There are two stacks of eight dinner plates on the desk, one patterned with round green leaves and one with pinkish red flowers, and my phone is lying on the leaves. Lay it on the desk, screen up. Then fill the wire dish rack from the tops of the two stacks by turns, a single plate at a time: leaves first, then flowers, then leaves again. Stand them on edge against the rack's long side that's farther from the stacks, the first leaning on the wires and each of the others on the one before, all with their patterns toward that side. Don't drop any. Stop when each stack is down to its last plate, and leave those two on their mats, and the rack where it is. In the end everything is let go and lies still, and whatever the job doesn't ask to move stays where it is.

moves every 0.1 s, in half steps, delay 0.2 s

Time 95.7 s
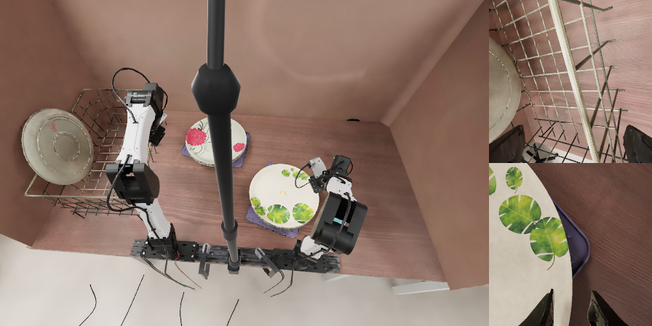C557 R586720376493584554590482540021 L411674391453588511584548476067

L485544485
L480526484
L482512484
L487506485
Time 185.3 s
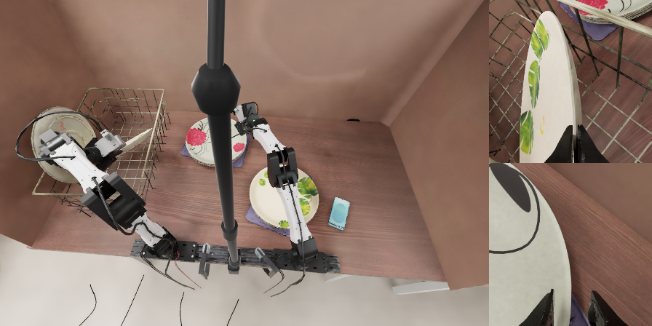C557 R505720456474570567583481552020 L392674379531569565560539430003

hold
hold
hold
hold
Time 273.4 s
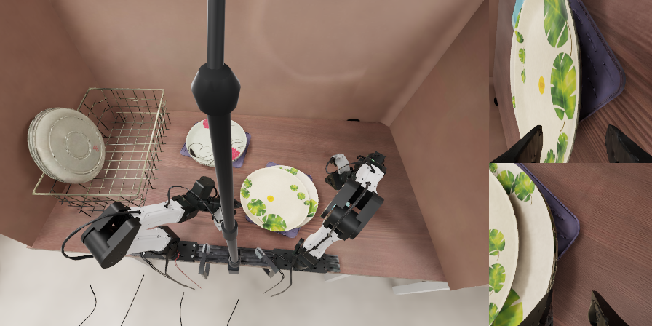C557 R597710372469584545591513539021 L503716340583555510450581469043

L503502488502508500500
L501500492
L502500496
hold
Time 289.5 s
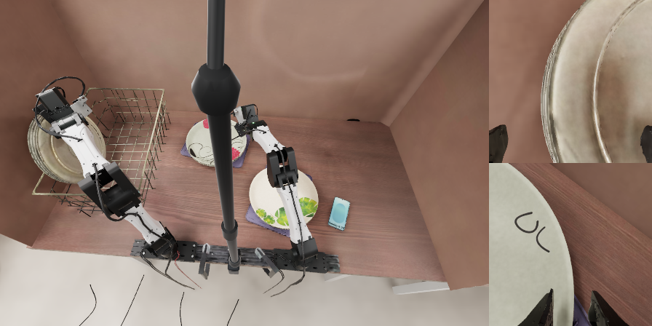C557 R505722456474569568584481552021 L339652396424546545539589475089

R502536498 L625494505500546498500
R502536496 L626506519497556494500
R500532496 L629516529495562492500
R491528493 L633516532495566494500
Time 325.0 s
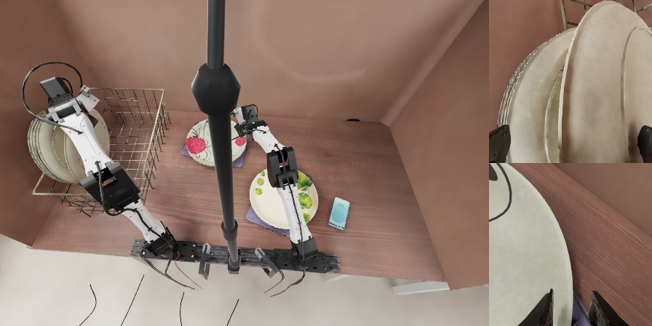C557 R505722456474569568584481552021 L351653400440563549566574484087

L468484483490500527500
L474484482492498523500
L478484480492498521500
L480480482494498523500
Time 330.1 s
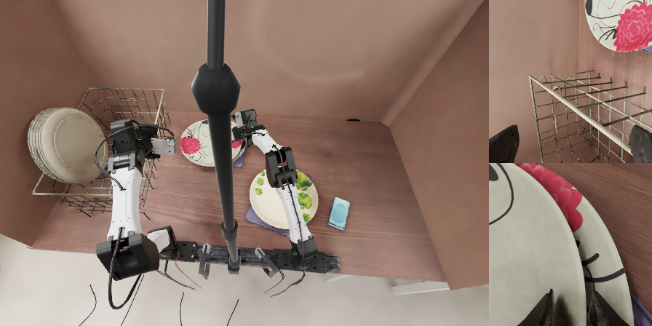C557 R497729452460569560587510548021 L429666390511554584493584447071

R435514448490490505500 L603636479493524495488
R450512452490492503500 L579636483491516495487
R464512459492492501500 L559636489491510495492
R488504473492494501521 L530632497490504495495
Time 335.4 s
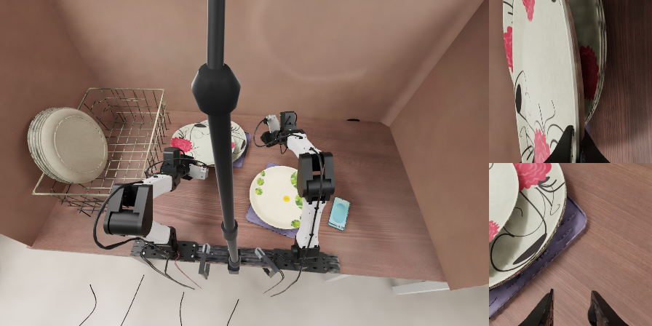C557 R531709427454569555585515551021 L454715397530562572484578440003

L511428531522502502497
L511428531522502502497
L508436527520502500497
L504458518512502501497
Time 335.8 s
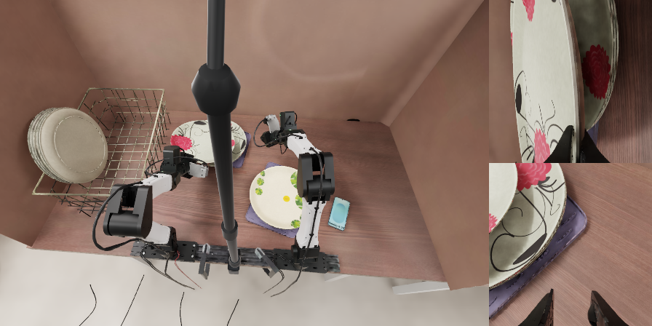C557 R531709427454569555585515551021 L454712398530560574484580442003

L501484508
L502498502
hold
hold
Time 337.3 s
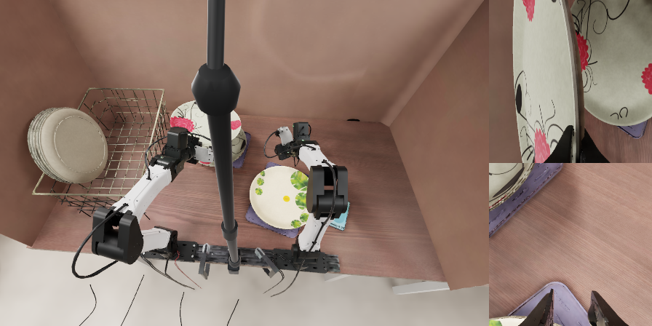C557 R549710407468578554589505545021 L464680397525557579488582444003

R622492409503506464500 L454398500505432486497
R613506416503504470500 L438428502503428486497
R605522418502502474500 L432452504501428488497
R584542432500498480500 L428474504499428488497
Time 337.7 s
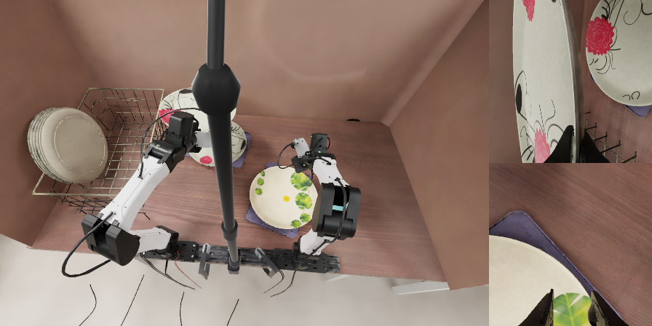C557 R568710391484583554591492540021 L463659395509556583505583444003

R567552446503496486500 L426484503497430490497
R549550459503494492500 L422490503499430490497
R535544467502494496500 L420490503501430490497
R522530478504492498500 L416496502501430490497
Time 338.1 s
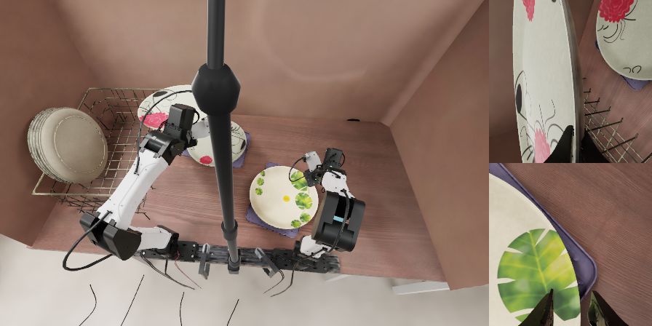C557 R581718380494584553592484537021 L454652393487558580526580446003

R515526485504492500500 L414498500501428492497
R507518489502494502500 L408500500501428492497
R503512494500494504500 L406500500503426494497
R500508496 L404502501503428494497
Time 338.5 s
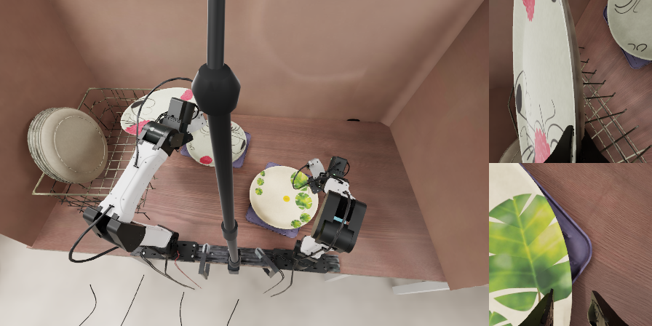C557 R586722376495584554591481538021 L445650391470562573545576454003

R500508498 L403506499501428494497
R500506498 L402512501499430490497
R500506498 L404518503497434488497
R500504498 L404528507494440482497
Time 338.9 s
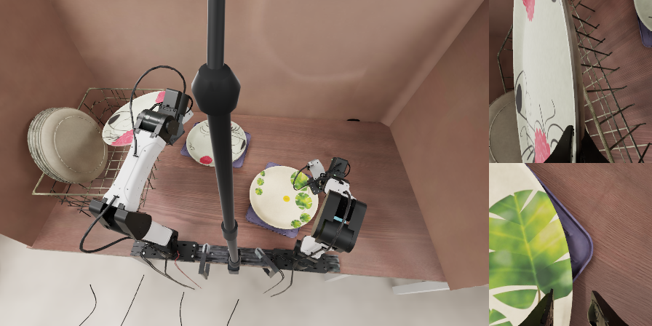C557 R586723376494584554590481539021 L433649389454566559563571469003

L410540508492446475497
L417554512489456467497
L425566515486464461497
L433572516484474457497
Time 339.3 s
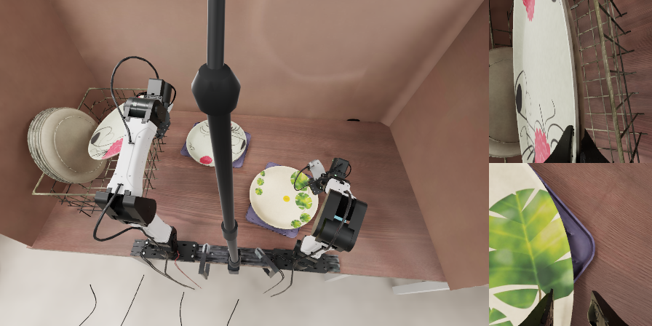C557 R586723376493584554590482540021 L419651390449574544578562488003

L441574517482480455497
L453570516482486459497
L461564516485490463497
L471556511485494471497
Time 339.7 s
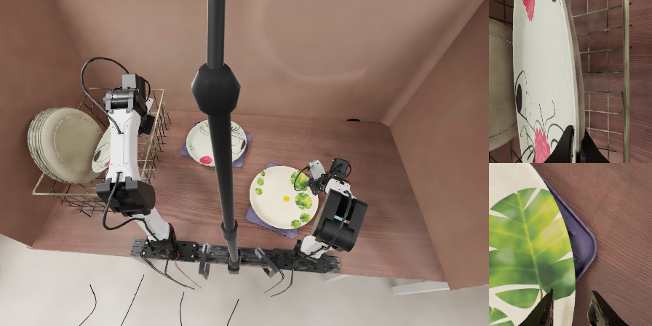C557 R586724376492584554590483540021 L408658392461585534591542498003

L475548508486494477497
L484540503487496485497
L486534501489498491497
L488530497488498495497
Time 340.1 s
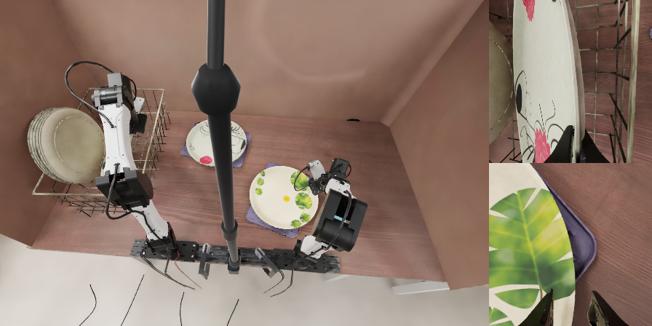C557 R586724376492584554590483540021 L404662394473591531596528501003

L486530495488498499497
L484530495488496499497
L484530495488496499497
L486530497488496499497
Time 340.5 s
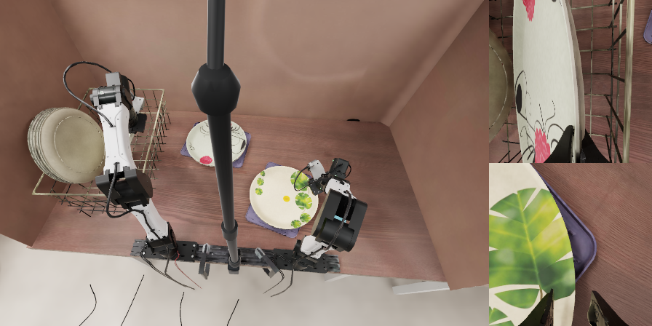C557 R586724376492584554590483540021 L405662394476592531597526500003

L492524497490498501497
L496514496494498501497
L497506494
L497506494
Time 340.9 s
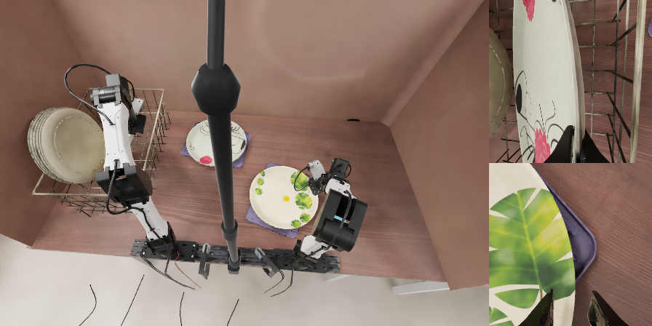C557 R586724376492584554590483540021 L403665395476593528597525500003

L497506494
L495504494
L498500496
hold
hold
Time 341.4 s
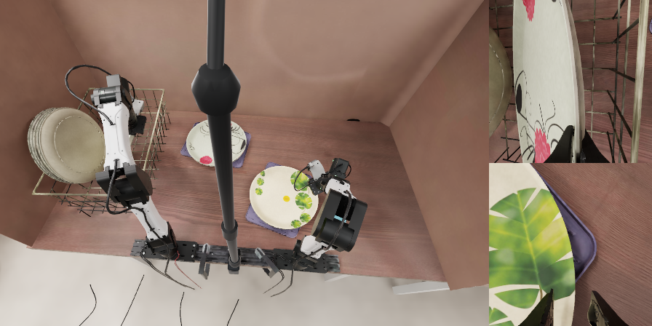C557 R586724376492584554590483540021 L403666394476593526597525500003

hold
hold
L490508499
L480516500500498498497
L472518501500498496497
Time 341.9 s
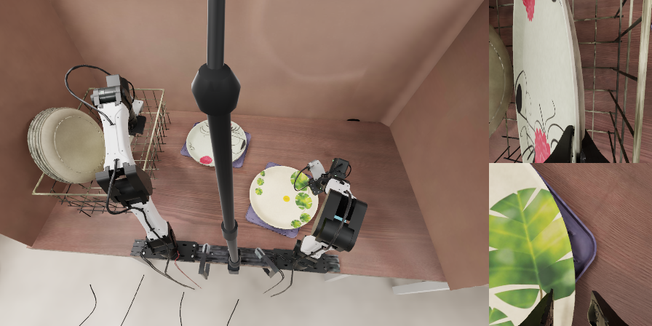C557 R586724376492584554590483540021 L403666394476594525597525500003

L472514503502500496497
L481516508503502494497
L489520511503504492497
L495512510503504494497
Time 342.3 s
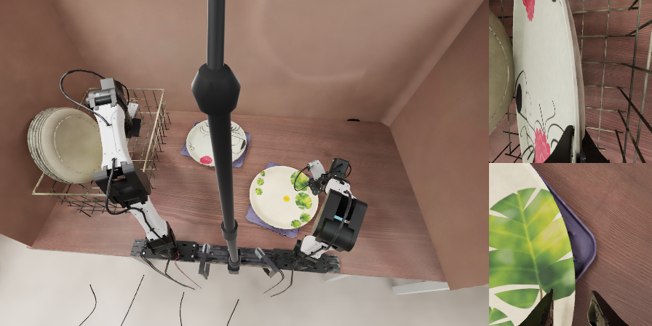C557 R586724376492584554590483540021 L398669392475594523597525503003

L499506510502504496497
L497502510504504496514
L491500511504504496511
L477488512503508506517
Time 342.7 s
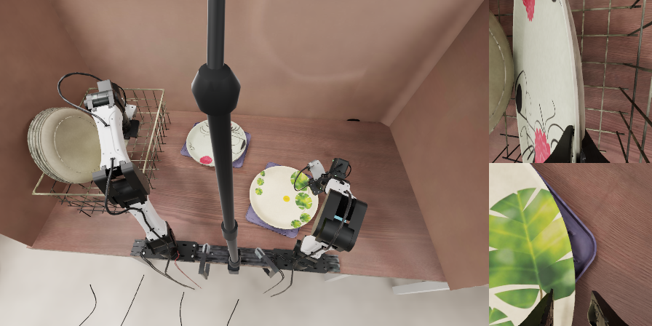C557 R586724376492584554590483540021 L396671392477595523597523503005

L465474515504512518509
L451462516504516526515
L441456517503516532511
L433450516503516536515
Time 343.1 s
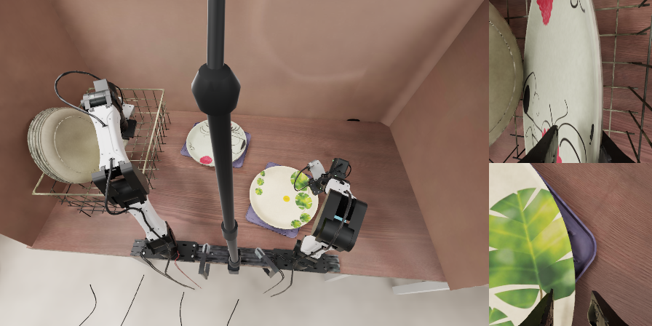C557 R586724376492584554590483540021 L393669392473593524596528500025

L429450516501518538510
L425456515499518536515
L421462513497518536510
L421470511495518537515
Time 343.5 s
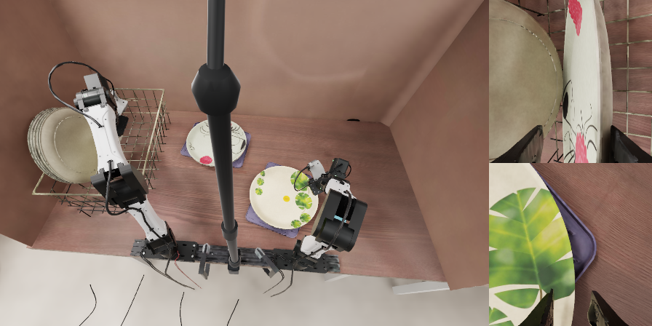C557 R586724376492584554590483540021 L383661394459586529589545495045

L422478509493518537510
L424488507491518535515
L426494501489518533510
L431492496489518531515
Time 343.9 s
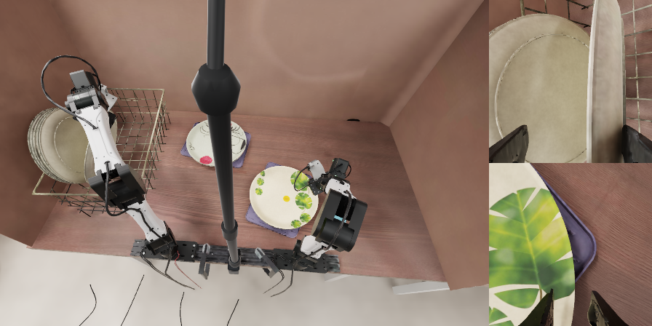C557 R586724376492584554590483540021 L370655397444575535577563491065

L435494494489518529511
L439500495486518525513
L444496499490518525508
L454490504494518525500
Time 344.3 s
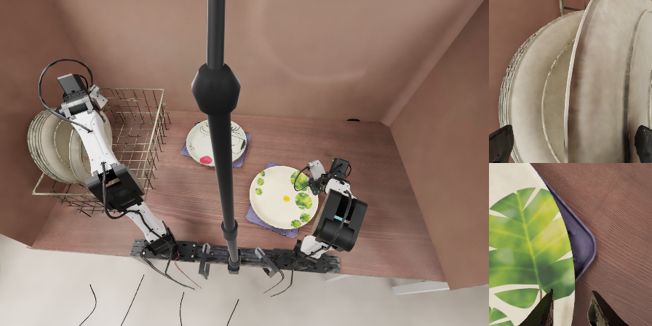C557 R586724376492584554590483540021 L357652398433564538564576486084

L464494503494518523500
L484492501495516514500
L488488501497516512500
L490482503501514512500
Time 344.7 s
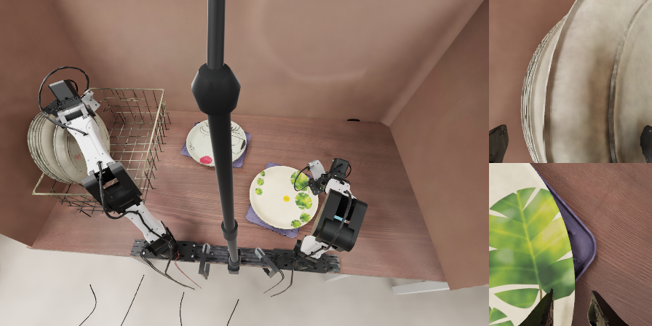C557 R586724376492584554590483540021 L347653398426555539552583480089

L490482505503514510500
L494486505503514508500
L497488506503514508500
L499490508503514508500
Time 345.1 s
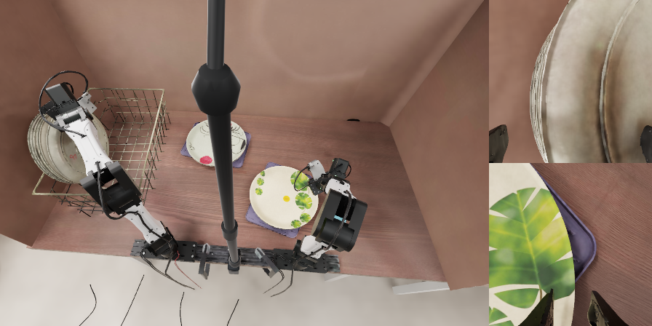C557 R586724376492584554590483540021 L342652397423551539545586477089

L503488508504514504500
L505486508504514504500
L503484510507514505500
L505486510506514503500
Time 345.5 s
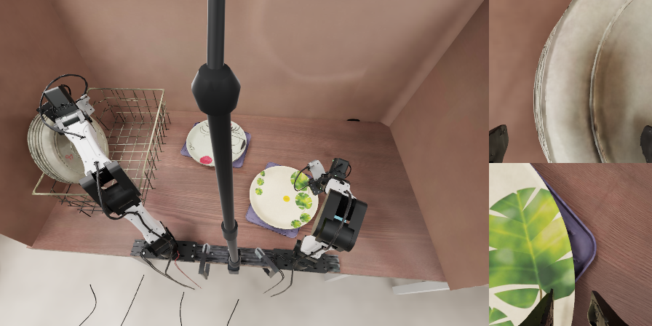C557 R586724376492584554590483540021 L340653397422548540541588475089

L511488509504512500500
L513486509506512499500
L515486511506512499500
L515486511506510499500
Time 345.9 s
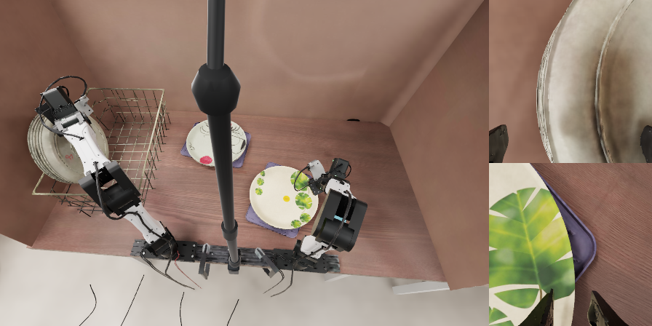C557 R586724376492584554590483540021 L338653397421546541539589475089

L515486509508510499500
L513486507506508499500
L509490505504506500500
L504496504
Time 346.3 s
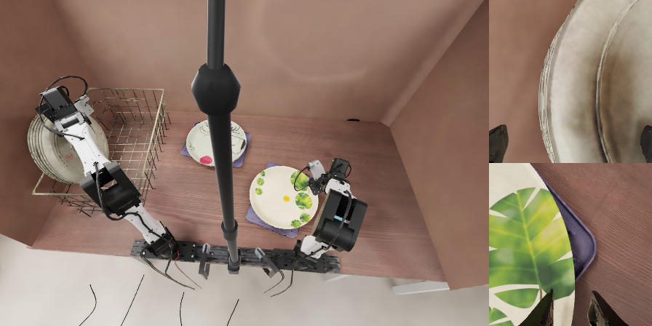C557 R586724376492584554590483540021 L339652397422546543538589475089

hold
hold
hold
hold
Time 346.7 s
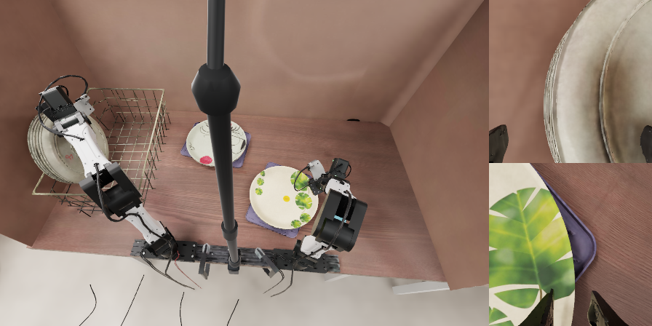C557 R586724376492584554590483540021 L340651398423545546538589475089

R502514500 L515498491
R502526500 L532496481
R500532496 L567494466500506500500
R497528494 L594488455502512500500
R500522498 L623492461500528498500
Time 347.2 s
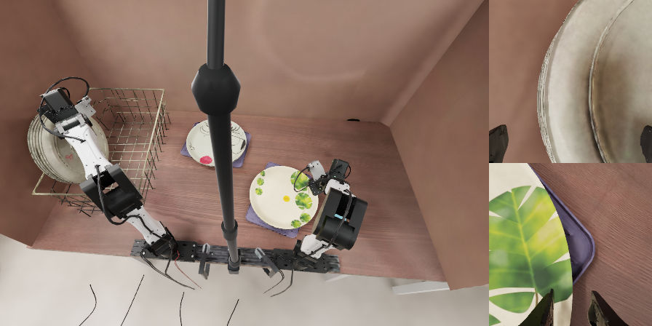C557 R586726376493583555590482540021 L343652395424546545539589474089

R500520498 L636498470500542498500
R500516496 L641514477495552494500
R499516492 L643526481491558493500
R491520487 L645528485491560493500
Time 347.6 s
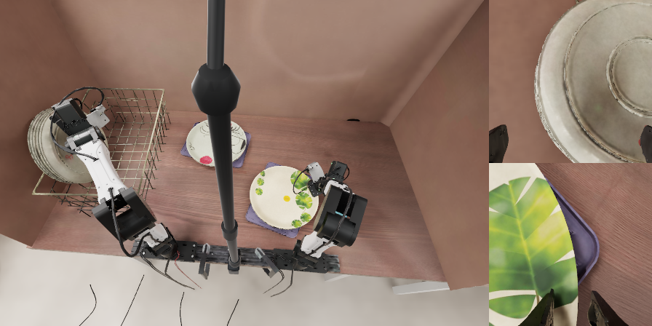C557 R586728377493583556590481540021 L361649385430545555535589471089

R482524484 L647528487491560493500
R474524478492502503500 L649526485493562493500
R470524475490502505500 L647526483493562493500
R465522471484502518500 L647526481493562493500
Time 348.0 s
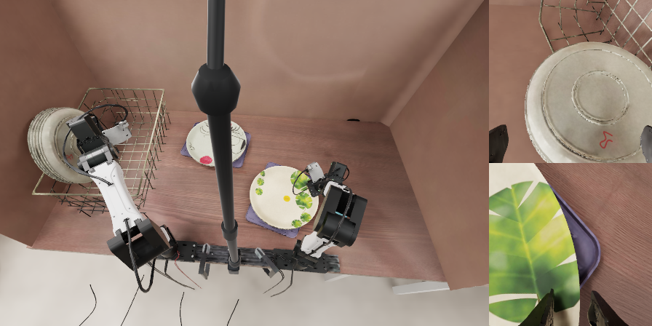C557 R585728377492581557590481540021 L384651379449549571528587460089

R465520471480502528500 L647526481493562493500
R459518472475502538500 L647528479491560493500
R454518476476500546500 L645530477491560493500
R452516480482498542500 L636534476491558493500
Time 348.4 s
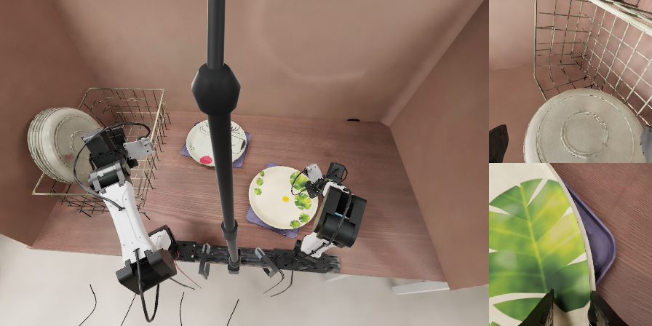C557 R583729375488584554591488540021 L407653373474551582516586451089

R448514479487498533500 L632538474491556493500
R446512477490498523500 L626546473491556493496
R444512475491498517500 L622552469489556491500
R439512471491496513500 L617558465487554493493
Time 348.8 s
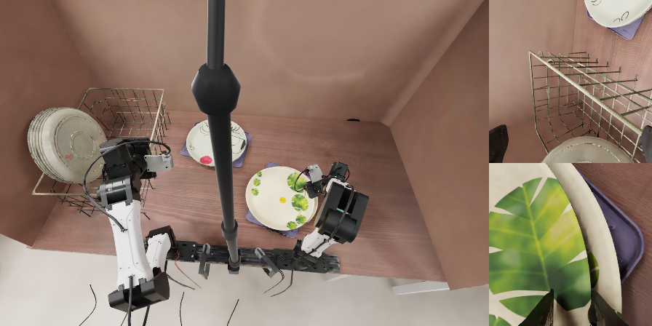C557 R580730373476584549592504538021 L429657367501553585502585447088

R437512470491496511500 L615562466487554493495
R451512474493498509500 L609568464487554493492
R468512479493498507500 L605570464487552493494
R487502487493498507522 L603570465489552493492
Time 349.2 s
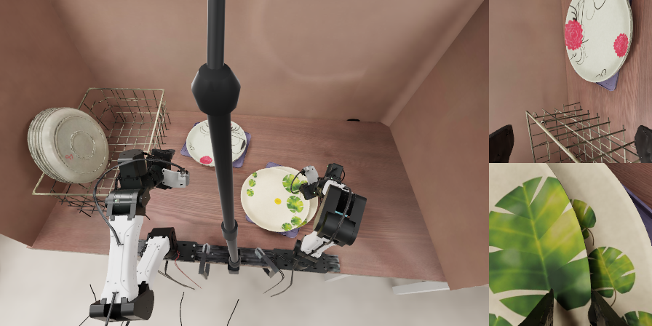C557 R574730371472584547592508539021 L448664361528554579488584447080

R497494492492498505522 L599574463489552493494
R500474502496498504512 L597578459489552493491
R501454514 L597578457488554495493
R526426524510498499500 L596578453488554495490
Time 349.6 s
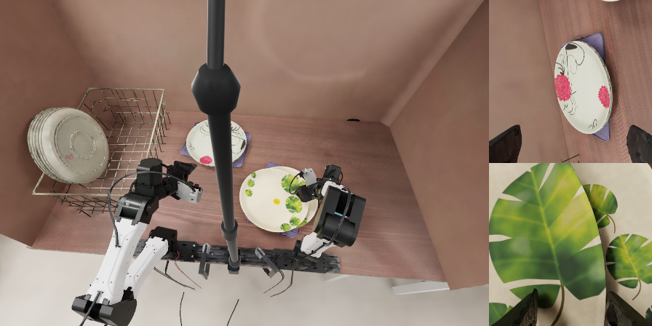C557 R571732367470586542592514538043 L464675355551555567475583451069

R547406528514496497500 L594578453488554495493
R578396537518496494490 L594584451486554497491
R596400540520492494490 L594588449484556499494
R612416536518490494481 L594592447484556499491
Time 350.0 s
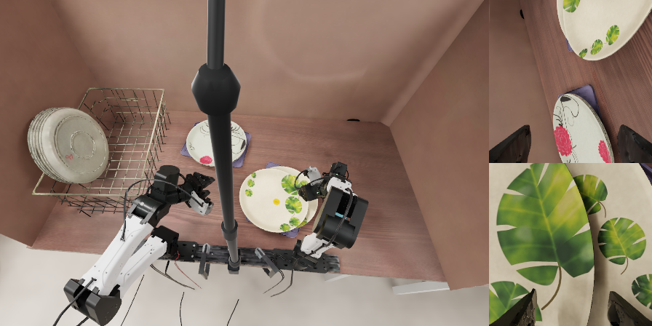C557 R576725366469587538592518535042 L479686350570553549465584459057

R617434532516488497486 L591592446484556501493
R577454527516488497494 L581600444484550501492
R536466525516486497500 L572604447486546503495
R504474520514488499500 L544602458486532505500
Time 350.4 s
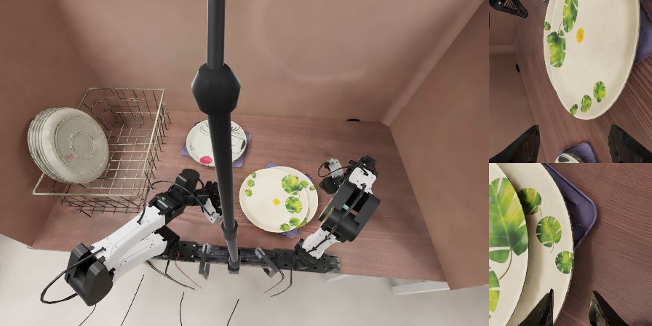C557 R595715368470586541593516533021 L495698344582552526456584469046

R498476520510492499500 L525594466486520505500
R498478518508494501500 L512574475488512505500
R500478518508496501500 L506564477489508507500
R499482516508496499500 L502542480491506507500
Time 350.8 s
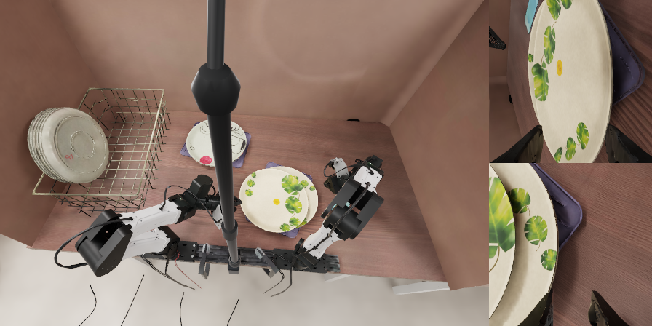C557 R597714369470586542592514537021 L503712341585552513453584474043

R497490510 L500530480490506505500
R498494504 L501520484492504505500
R500494504 L501520484492504505500
R502496502 L501520484492504505500
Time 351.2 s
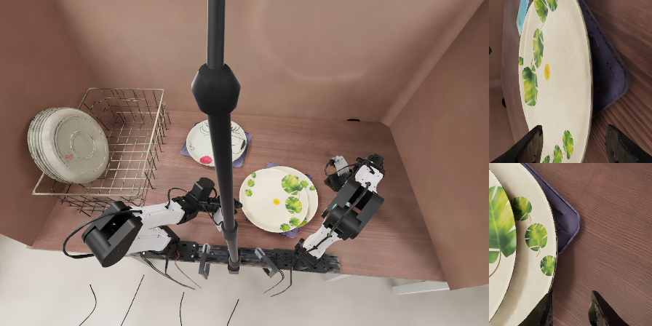C557 R597712371469584544591513539021 L503716341584552511452583473043

L501520484492504505500
L501514488492504505500
L501508494
L502502496
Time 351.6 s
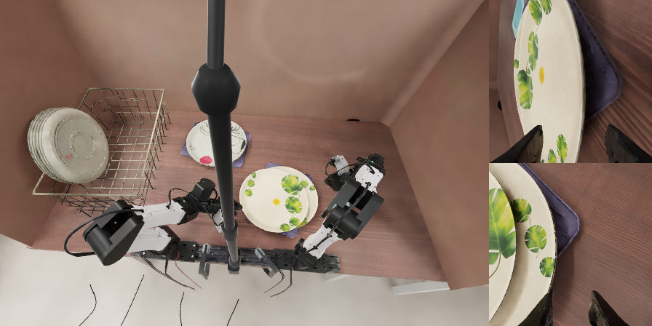C557 R597712371469584544591513539021 L503718339584554509450582472043

hold
hold
L502496502
L502496504
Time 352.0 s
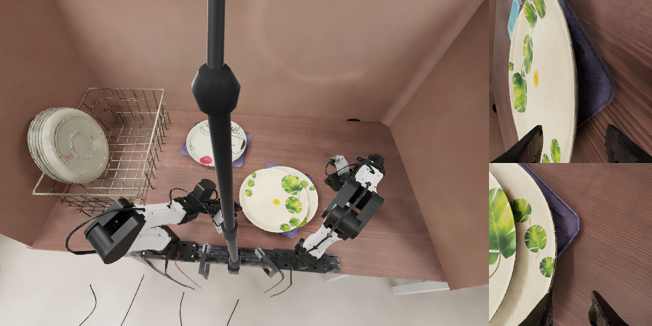C557 R597712371469584544591513539021 L503719338583555507449581471043

L502496504
L502496504
L502496504
L502496504
L502496504
L521504506
L539514511
L551522513
